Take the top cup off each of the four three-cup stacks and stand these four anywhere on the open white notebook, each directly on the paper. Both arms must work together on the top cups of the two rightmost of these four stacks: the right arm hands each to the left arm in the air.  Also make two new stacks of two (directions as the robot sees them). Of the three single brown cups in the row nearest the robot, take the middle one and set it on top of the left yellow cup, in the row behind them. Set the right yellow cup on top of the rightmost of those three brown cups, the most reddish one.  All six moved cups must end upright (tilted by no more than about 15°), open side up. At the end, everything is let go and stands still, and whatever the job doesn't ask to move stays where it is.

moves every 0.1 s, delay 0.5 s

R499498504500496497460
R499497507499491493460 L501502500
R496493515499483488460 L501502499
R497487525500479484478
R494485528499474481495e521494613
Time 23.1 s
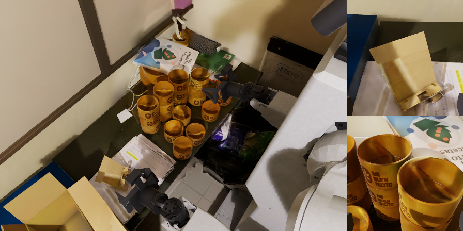C555 R531691430426533559563500578090e652685327 L454699329427539557561499579089e584684238

R494485532499470477500e521481635
R494486536498466473500e520464657
R494485542497462469500e517444679
R494483548497457465500e511420697
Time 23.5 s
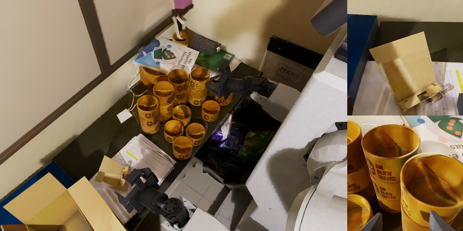C555 R530692432423542548552497585037e655686337 L454699329427539557561499579089e584684238

R494481555496452461500e501396712
R495481559496449458500e490377716
R499479569496447454500e476361716
R505478573497450454500e471360701
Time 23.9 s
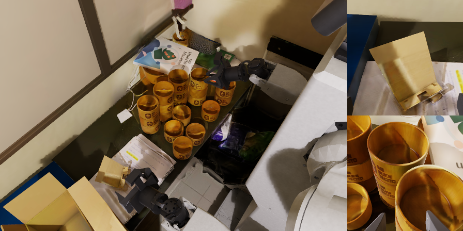C555 R527690436421553531532492594034e659684362 L454699329427539557561499579089e584684238

R512476579498454455500e467362684
R521476580500462458500e472371659
R528477579500469462500e478381635
R532477577501475466500e484392614
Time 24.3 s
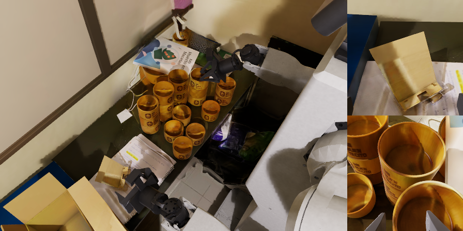C555 R522690438423563512508491599034e659678386 L454699329427539557561499579089e584684238

R534477573502481471500e489404594
R534478567502487475500e493417575
R531479558502491480500e497432557
R526481547502495485500e499448540
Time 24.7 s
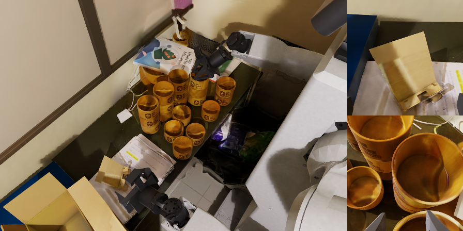C555 R515689439431572493482493598034e654668409 L454699329427539557561499579089e584684238

R518484534502498491500e501465525
R508488520502500497500
R501496504
R501505495
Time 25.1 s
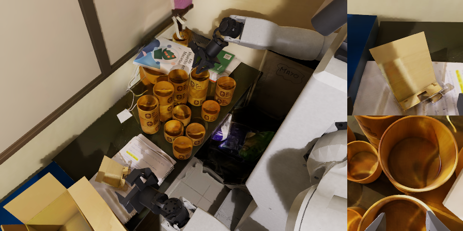C555 R518688447447583483466498594034e651654426 L454699329427539557561499579089e584684238

R501504496
R501502498
R501501498
R501501498
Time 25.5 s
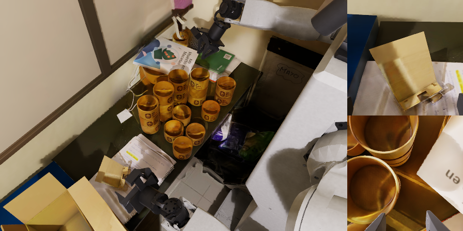C555 R524682459455588484464499593034e651642436 L454699329427539557561499579089e584684238

hold
hold
hold
hold
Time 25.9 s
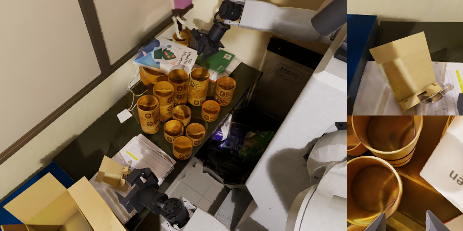C555 R524683459456588483464499593034e651643436 L454699329427539557561499579089e584684238

R497508497
R494517495
R489528490
R487534488500499499500
R487529490 Le496500494
R489521494 Le495499493
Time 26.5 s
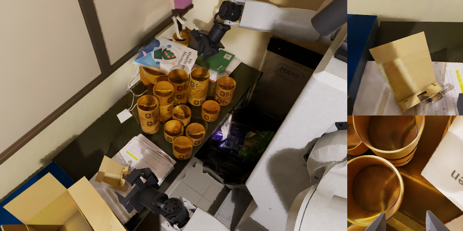C555 R524683458456588483464500593034e651643435 L454699329427539557561499579089e584684238

R492509500
R494503502
R497500503501500501466
R498499503501500501466
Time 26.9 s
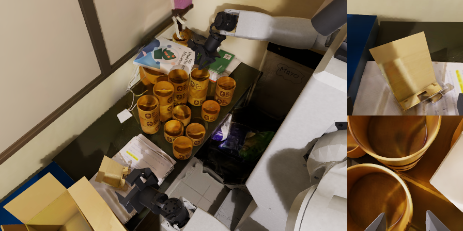C555 R521695454457589482462501593034e648648433 L454699329427539557561499579089e584684238

R499500502500501500480
R500500501500501500493
R499500501500500500493
R499500501500500500493
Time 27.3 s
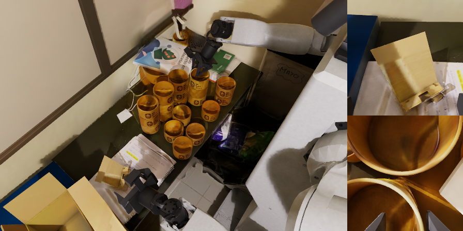C555 R518699452457588481462501593027e645651431 L454699329427539557561499579089e583684236

R500489501
R500479500
R506477485501496500493
R512477473502492500493
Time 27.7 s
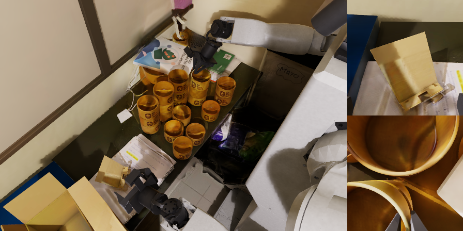C555 R518699452457588482462501592009e645651432 L454699329427539557561499579089e583684236

R522492453501488499493e525481504 L508499504498505500460
R529506441500486498493e528482501 L516498507497510499460
R527514434501484497493 L529496511494518498460
R520513434501483497493 L537496513492523498473
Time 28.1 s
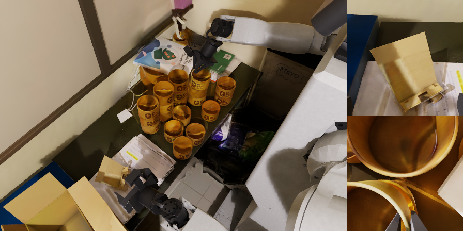C555 R518696451457588482462501592009e646650432 L454699329427539557561499579089e583684236

R501511434501483498493 L543494517491528498489
R487507435501484499493 L544495517490529498500
R470503439501486501493 L547494517489531499500e442486454
R463502440500486501493 L550493519489533499500e433486460
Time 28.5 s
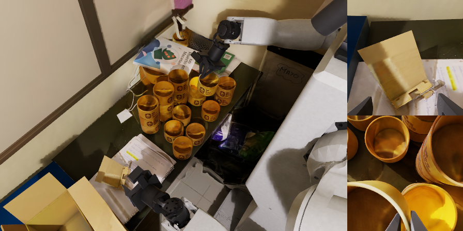C555 R525692434461589477448499585009e653645433 L458698332433540562568500573047e580683231

R457502444500487501493 L553492520488535498500e422486467
R453502447501487501493 L556490522487538498500e412487476
R450502450501488501493 L556490521487538498500e408487486
R448502450500488501493e432525483 L553490520488538499500e406488497
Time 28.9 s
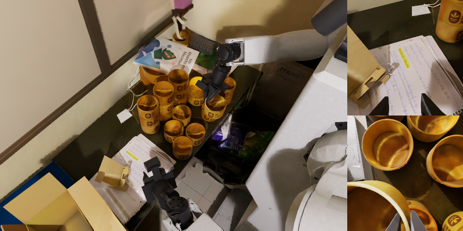C555 R526699408471591471430500571009e650648432 L475697339459550577589503546028e568679216

R449503453500489501493e434522479 L541491515490531500500e420490503
R450504452500489500493e434518477 L529493511492524501500e436492508
R460504459500491500493e445513481 L514495506495514502500e459494506
R467500468500493500493e457509484 L500496503498505502500
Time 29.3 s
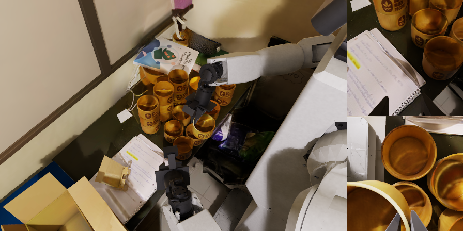C555 R512703386477592467418500557009e630659429 L492695346490559580599502512028e548676207

R482498484500496500493 L495499500
R494498496
R500500503
R502501502
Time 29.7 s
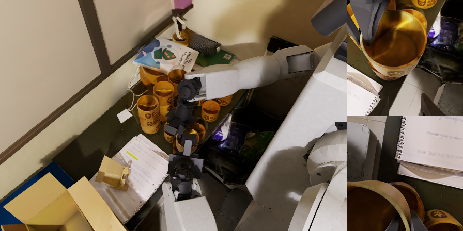C555 R496705371482592465412501547009e609666424 L508693351517566573597499477028e527674207

hold
hold
hold
hold
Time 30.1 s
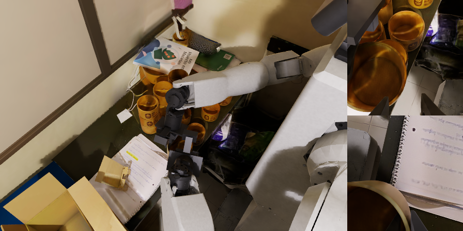C555 R489705364484592464409500542009e599668420 L507692352518567572597501475028e522673208

hold
L502506506498502502500
L505512513495504503500
L506518521494506505500
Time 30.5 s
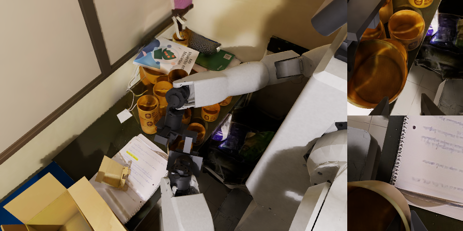C555 R490705364484592464409501542008e599668420 L507692351518567572597501475028e521673209

L501518527494507506500
L497515524497504504500
Re502506493 L495512520
R500499498e502508492 L497508512
R498499499 L501505506
R501501496 L502502502500501500473
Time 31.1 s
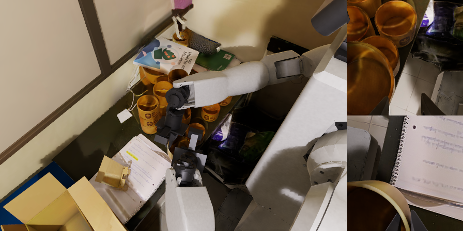C555 R490705364484592464409501542008e599668420 L511699356520573565595502469028e517675214

L500500501500501500473
L501500500500501500485
R498499503 L500500499500500500492
R498499502 L499500500500499500492
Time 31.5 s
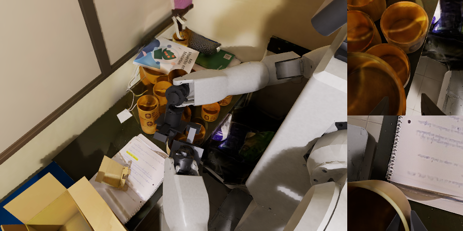C555 R489705366484592465409500543008e600668419 L509703363518575564594505467028e514678221

R498499502 L499500500500499500492
R499500501500501500521
R499500501500501500521
R500500501500500501517
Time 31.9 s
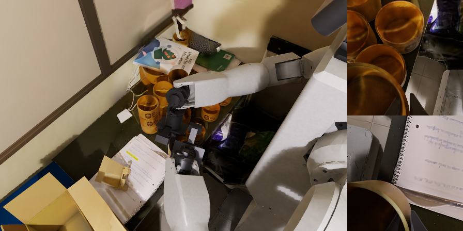C555 R490705365485592464409501540008e600669419 L510704363519575563594505466009e514678222

R503501498
R502502498
R501501498
hold
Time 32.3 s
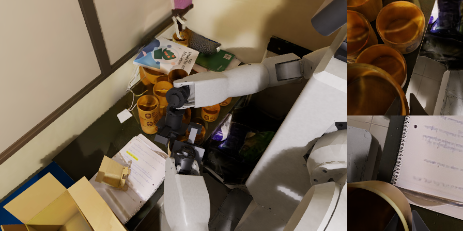C555 R490705365484592464409501542018e600669418 L510704363519575563594505466008e514678222

R499490505
R498481510
R495469517
R491460525
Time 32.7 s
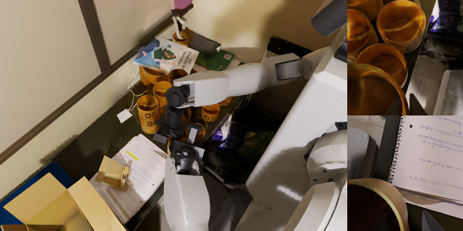C555 R489705365483592465410500543028e600669418 L510704363519575563594505466008e514678222

R494462539501505501507 L492501495500495500493
R499469548500508501507 L484503491500489500493
R507483562500514501500 L472506482501479499493
R514497568499518500500 L469509476502474498493
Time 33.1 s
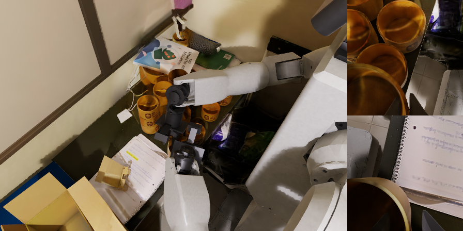C555 R490702366485592463409501541028e599668420 L510704363519575563594505466008e514678222

R518504570499519500500 L463511470502468497493e575511491
R519506569498519500500 L456513466502464497493e584513501
R517504570498519500500 L452513465502461497493e589515514
R516503570499519500500 L452514464503460497493e589515527
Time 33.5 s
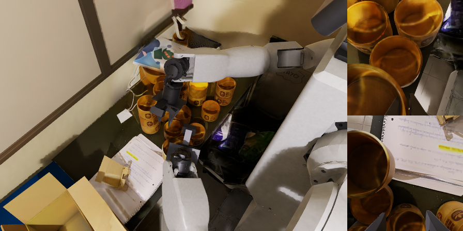C555 R487686382479591465412498548034e600661427 L503704361511575565597507477008e518679220

R516503569499519500500 L449515463503458497493e587515542
R516502569498519501500 L444517461503455497493e584515557
R515503566498518500500e516502497 L440518459502452497493e581515573
R515504562498517500500e511503496 L435520456502449497493e576514590
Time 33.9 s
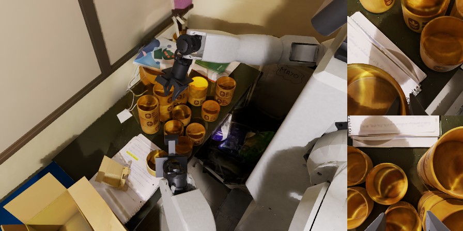C555 R492684409469590469427498569034e614659430 L488706352487573567599507512008e538682218

R511504544499512500500 L435523456502447496493e567513602
R507504528498508500500 L433525455501445496493e557510613
R504503512499504500500 L441526461501449495493e544508607
R501502505 L449525467501454495493e532506599
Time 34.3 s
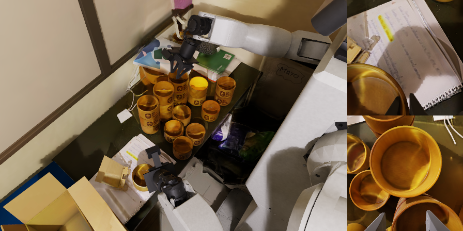C555 R497683437460589477448498585034e623658431 L474709344465572561589505546008e559686226

L464521475501464495493e523503579
L478516484501475496493e516501558
L490510494501486497493e509500537
L499503503501496498493
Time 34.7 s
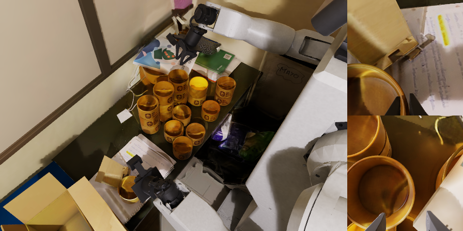C555 R501684453456588482461499592034e626658431 L460712336447571547569504573008e572689242

L500498503
L498498500
L498498500
L498498500
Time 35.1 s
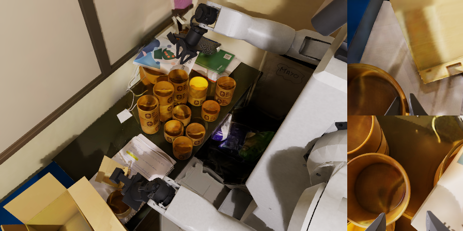C555 R501684454456588483462499593034e626658431 L449718327437573526540502592008e578690261

L498498500
hold
hold
hold
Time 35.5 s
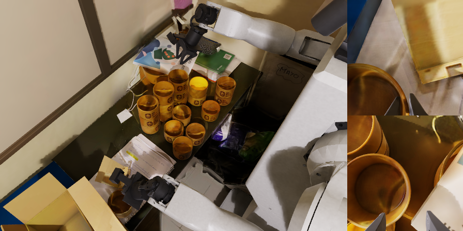C555 R501684454456588483462499593034e626658431 L449719328437574526539501592008e579690265

hold
R497508499 L501507501502500499493
R492516498 L501514501504500498493
R487526496 L501514501503500499493e495501484
R484532493499500499500 L502510500e492502479
R486528492 L500503499500501500521
R489520494 L500503496499500500521
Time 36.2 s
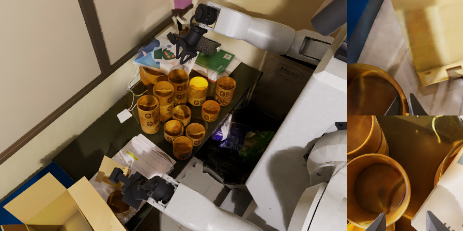C555 R501684454456588483463499593034e625659430 L449718329437573526539501592008e579690264

R494510497 L501502498500499500518e493501486
R496505499 L501502500e491501482
R499502501501499500467 L507495497500502503500
R500500502501499500467e497504496 L511487489500502508500
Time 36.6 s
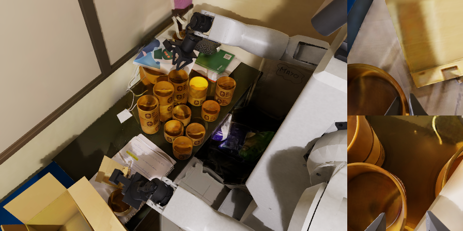C555 R497694453456588483464500593034e622662428 L449721330438573530540496592009e576691260

R500498502500500500480e497505495 L527479495503508509500
R499500499500500500493 L537476499503515509500e504483429
R500501497499499500493 L537477502502522507500e484481418
R500500499500499500493 L537479508501528505500e467478415
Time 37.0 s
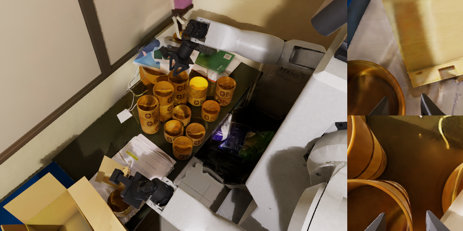C555 R494698451456588482463501593027e619665425 L449721330438572530540496592028e574690255

R500488500 L539480514501534503500e453476416
R500477500 L543478520502538502500e441472418
R517476488500493500493 L549479523501542501500e430468420
R532478480502487500493e530490507 L553478524500545501500e419464424
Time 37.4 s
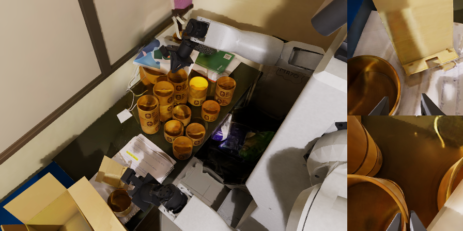C555 R494698453456588483463499593008e618665424 L457713329434564539550499587028e577687240

R545491466502481498493e542491504 L560478526499549500500e409461430
R550508454503478497493 L566476528498552500500e400459439
R531517438502479496493 L574475530496554499500e391459450
R512516430501481497493 L579473532495556499500e383460464
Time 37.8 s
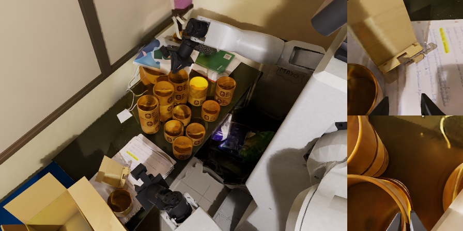C555 R495695450457589481461501592008e620664425 L465706332444560557571500570028e567682221

R490512427501483499493 L582473532493556499500e381463479
R480506430501485500493 L584474530491554500500e382468494
R473504435501487501493 L573479523490547500500e396472503
R470504435500488501494 L560483516490538501500e411477509
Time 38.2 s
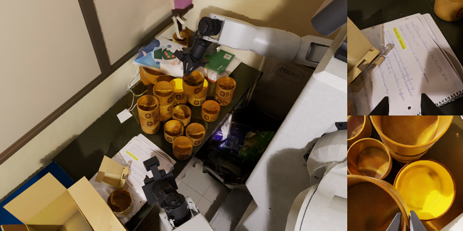C555 R510691436464590474439498579008e631661427 L476702338465560572590501543028e552676207

R469506433500489500493 L540489508492527502500e433481508
R468506433500489500493 L525493503494518501500e452484505
R467505437500490501493 L510496499497509501500e470487501
R468504442501491501493 L499498499
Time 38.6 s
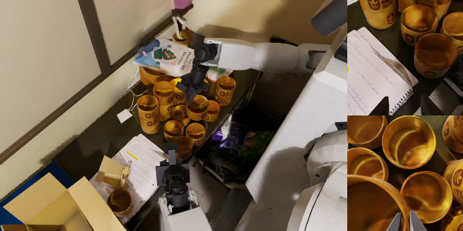C555 R508699408475591468423500563008e629665423 L494696348496562579600500505028e530671203

R475502456501493501493 L499501498
R481500468500495500493 L505503499
R489499486 L504503499
R494499499 L504503499e495496498
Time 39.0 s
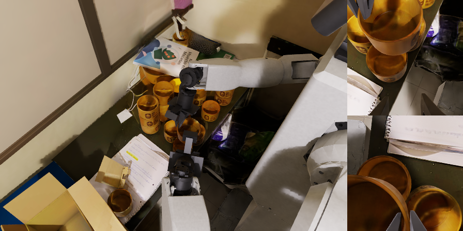C555 R498704382481592465414501550008e614671418 L507692352517567572597501476028e512667205

R498498502 L502502499e495496498
R499498502
R499498502
R499499502
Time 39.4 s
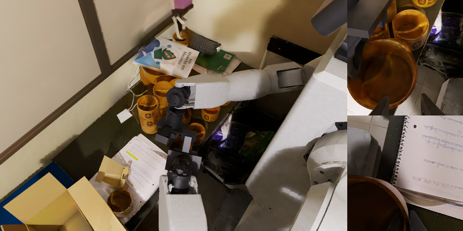C555 R489706364484592464409501542008e601674412 L505692352516568572597503476028e509665205

R499499502
hold
hold
hold
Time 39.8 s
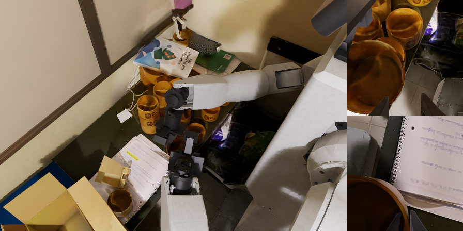C555 R489706364484592464409501542008e600674412 L507693351518568571597500475028e508664204

hold
L501506506497502501500
L504512513495505501500
L503517521493507502500
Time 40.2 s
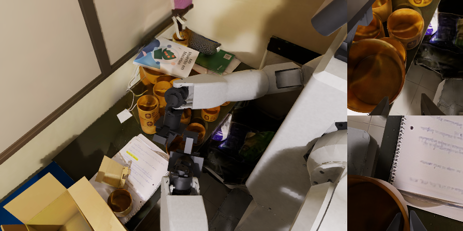C555 R488705365484592464409501542008e600674412 L507693351518568572597501476028e508664205

L501518527493508503500
L499516524496505503500e480509532
L497513521498502502500e487507523
L496507513
L497503507
L501502502500500500473
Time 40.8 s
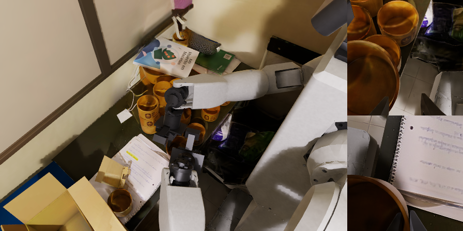C555 R488705365484592464409501542008e600674412 L509699355522573565595499469028e503667211

L501501501500500500473
L501501500500500500485
L501501500500500500494
R501501498 L501501500500500500494
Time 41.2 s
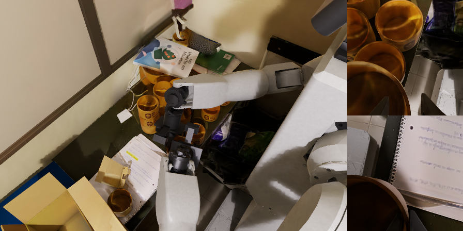C555 R488705365484592464409501542008e600674412 L509703362523575562594500465028e498669220

R501500498 L501501500500500500494
R501500499500499500521
R501500499500500500521
R500500499500500500518
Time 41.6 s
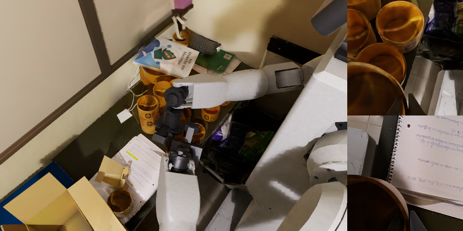C555 R488705366484592465410501543008e600674412 L509703362522575562594500466006e499670220

hold
hold
hold
hold
R498492505
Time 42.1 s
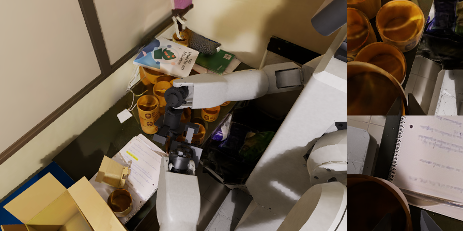C555 R488705365484592464409501542026e600674412 L509704362522575562594500466006e499670220

R497483509
R496473515
R494466520 Le492495500
R492465528500504501507 L493503497499495500495e498496496
R491466534499507502507e498479524 L485505495499490500495
R490477546498515503500e509485520 L468508492499480502495
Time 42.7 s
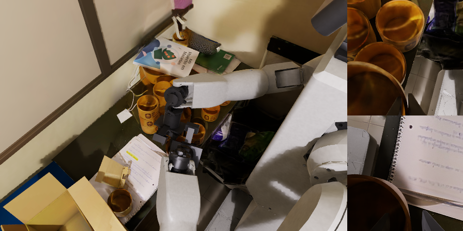C555 R488704366484592464409501542027e599673413 L509704362522575562594500466006e499670220

R489485561498521504500 L470516487498475500495
R490493561496523504500 L471521484498471497495
R496504550495521501500 L468523483498468497495
R499507533496516500500 L463524482498466497495
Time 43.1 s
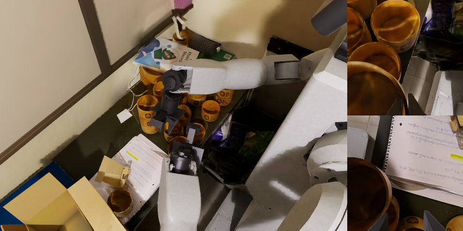C555 R486692373483592463410501544032e597669418 L508704362521575563595500469006e500670219

R498503522497511501500 L462523482498466497495
R499501509498505500500 L469521485498471497495e533515511
R499501502 L470517488499473498495
Re498506493 L476511493500480499495
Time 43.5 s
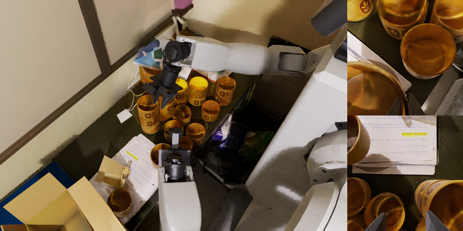C555 R481683397467588467426497568034e601666423 L493707358497576565600502502006e512674217

R500501498e498507491 L483509495500484499495
R499501497 L495506499500492499495e500502505
R501503498 L501503501e490497497
hold
